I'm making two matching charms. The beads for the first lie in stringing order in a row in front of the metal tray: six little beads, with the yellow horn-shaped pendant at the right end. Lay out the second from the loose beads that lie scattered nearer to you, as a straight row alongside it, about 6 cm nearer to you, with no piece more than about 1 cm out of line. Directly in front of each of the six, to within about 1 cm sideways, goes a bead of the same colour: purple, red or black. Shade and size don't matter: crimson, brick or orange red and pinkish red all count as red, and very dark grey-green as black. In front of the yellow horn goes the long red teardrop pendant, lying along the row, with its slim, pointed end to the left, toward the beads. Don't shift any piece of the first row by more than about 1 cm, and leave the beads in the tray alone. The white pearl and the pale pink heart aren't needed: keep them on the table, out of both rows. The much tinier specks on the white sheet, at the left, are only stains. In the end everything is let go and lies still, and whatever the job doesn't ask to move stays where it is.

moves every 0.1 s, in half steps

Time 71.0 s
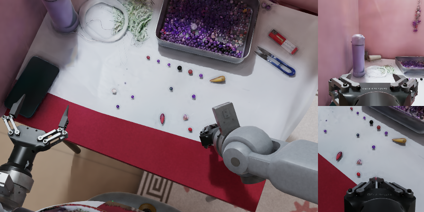C575 R531784315487592536594500535006e612667255 L436747325524522595597501476102e374688185

R500470502500500500506
R499486504
hold
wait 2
R485498522
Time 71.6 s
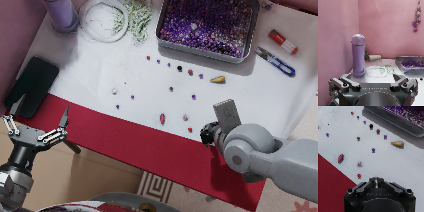C575 R531781316487592536594500535006e611666256 L436747325524522595597501476102e374688185

R470494544
R445492586
R428498608
R436512600
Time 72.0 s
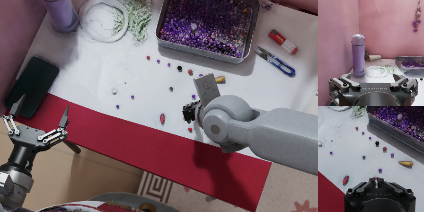C575 R519780331487592536594500535006e603666270 L436747325524522595597501476102e374688185

R453526577
R478530536
R491522515
R500512502500500500514
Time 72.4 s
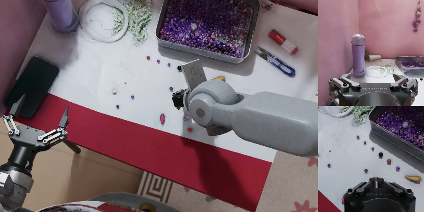C575 R515785338487592536594499535007e597670278 L436747325524522595597501476102e374688185

R500506500500500500513
R496502501500500502510
Re495492505
Re495490505
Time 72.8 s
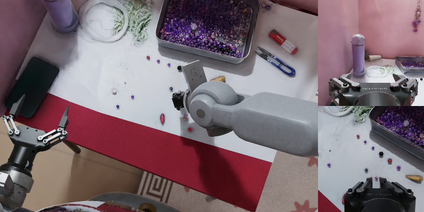C575 R515785338486592536594500535018e597669278 L436747325524522595597501476102e374688185

hold
hold
hold
hold
hold
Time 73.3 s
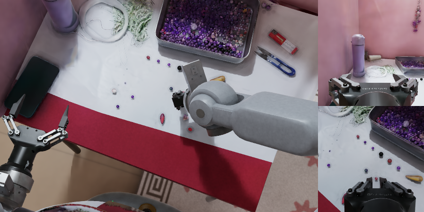C575 R515785338486592536594500535018e597669278 L436747325524522595597501476102e374688185

hold
R503484495
R505468488
R508472465
R511484446
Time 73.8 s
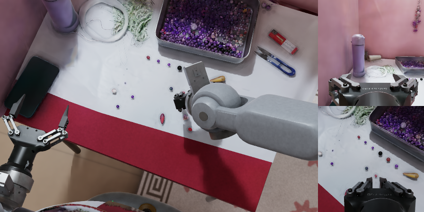C575 R516781334486592537594500535018e599666275 L436747325524522595597501476102e374688185

R514496406
R520498380
R514500388
R510500413e531518451
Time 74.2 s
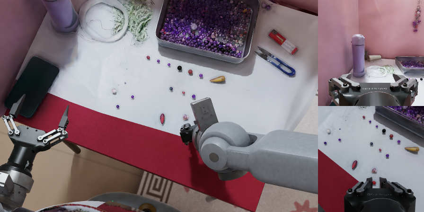C575 R520781315487592537594500535018e606666266 L436747325524522595597501476102e374688185

R504498458e518516473
R501502479
hold
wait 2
R501514506
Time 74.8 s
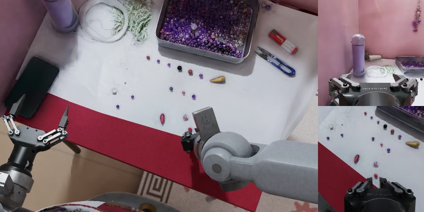C575 R520781312486592536594500535018e607668263 L436747325524522595597501476102e374688185

R500528510
R498528511
R497520505
R497510503500500498488
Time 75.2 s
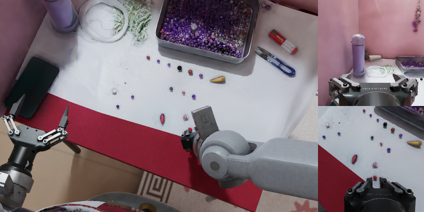C575 R520785313487592536594500535016e606670265 L436747325524522595597501476102e374688185

R498504500500500498488
R498502500500500500492
hold
R500482502
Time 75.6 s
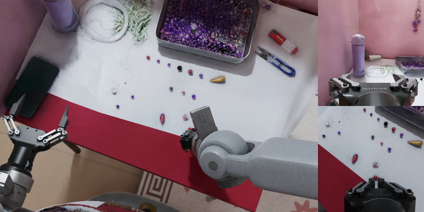C575 R520785313487592536594499535008e606670266 L436747325524522595597501476102e374688185

R500462500
R499468502
R499488502e504502493
Re503508495
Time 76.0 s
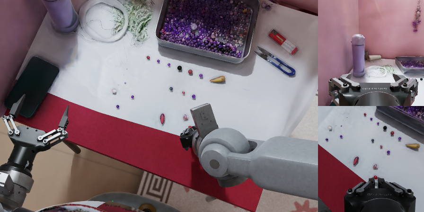C575 R519781313487592536594500535008e607668265 L436747325524522595597501476102e374688185

hold
hold
hold
R481496523
R458492547502498501500
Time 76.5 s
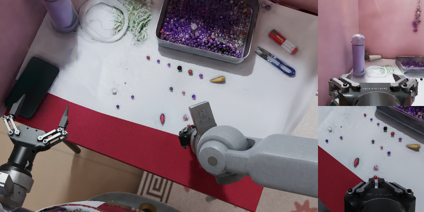C575 R517780316487592536594500535008e605669268 L436747325524522595597501476102e374688185

R422492587506492501500
R403498608504492501500
R390500624507492502500e416538593
R391500626507492502500e415544581
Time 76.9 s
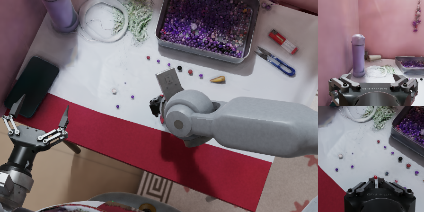C575 R499780336484591539592499540008e591673284 L436747325524522595597501476102e374688185

R410514596503494503500
R432524574503496503500
R470530536
R489524513
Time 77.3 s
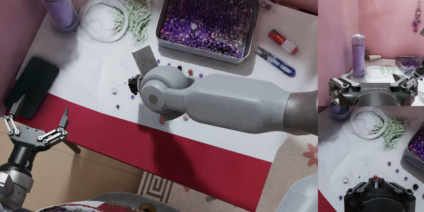C575 R488784349482590540590499543008e580679292 L436747325524522595597501476102e374688185

R498514500500500500512
R498508499500500500512
R496502499500500500509
hold
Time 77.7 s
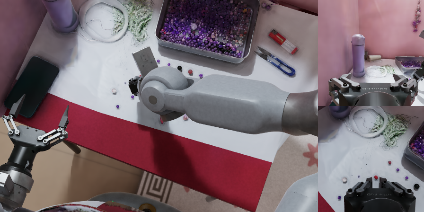C575 R488785349482590540590499543018e580679293 L436747325524522595597501476102e374688185

hold
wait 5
R502484491
R506470484
R488470470500498502500
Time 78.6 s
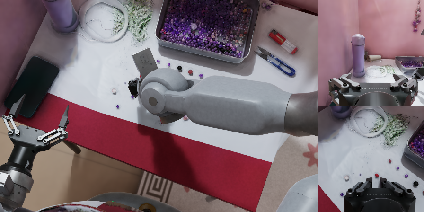C575 R488782346482590540591499542019e580679292 L436747325524522595597501476102e374688185

R473482457502496501500
R445494425503494503500
R426498401503492503500
R432500408501490504500e482558502
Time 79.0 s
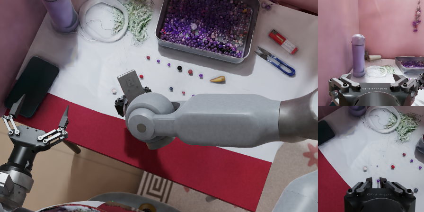C575 R478781333480589542589499545019e578681293 L436747325524522595597501476102e374688185

R449500428501492504500e491562496
R474500463
R488498486
R499496502
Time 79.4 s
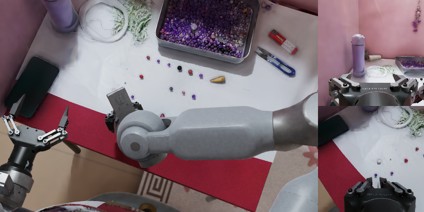C575 R474781326478588541588500547019e577688293 L436747325524522595597501476102e374688185

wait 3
R496512509
R496526516
R497528511
R497520505e498534492
